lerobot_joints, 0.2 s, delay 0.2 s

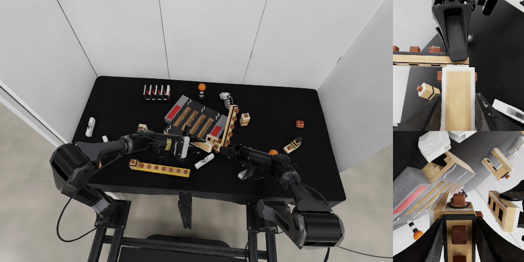R joints -1 63 -18 87 49 98, 215 -142 135, 47 76 -46, -50 65 57, 31. L joints -41 90 -43 74 -39 0, 220 -46 155, 14 -91 -39, -69 19 -70, 31. Camera -158 -24 922, 50 0 -87, 3 -100 2
{"right_j1.pos": -0.9, "right_j2.pos": 63.1, "right_j3.pos": -18.3, "right_j4.pos": 86.9, "right_j5.pos": 49.1, "right_j6.pos": 98.4, "right_grip.pos": 31, "left_j1.pos": -40.8, "left_j2.pos": 89.5, "left_j3.pos": -43.5, "left_j4.pos": 74.1, "left_j5.pos": -38.5, "left_j6.pos": 0.1, "left_grip.pos": 30}

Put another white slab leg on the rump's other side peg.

{"right_j1.pos": -1.6, "right_j2.pos": 63.6, "right_j3.pos": -17.1, "right_j4.pos": 88.1, "right_j5.pos": 51.5, "right_j6.pos": 99.2, "right_grip.pos": 0, "left_j1.pos": -43.1, "left_j2.pos": 92.4, "left_j3.pos": -44.7, "left_j4.pos": 70.4, "left_j5.pos": -38.7, "left_j6.pos": 3.2, "left_grip.pos": 0}
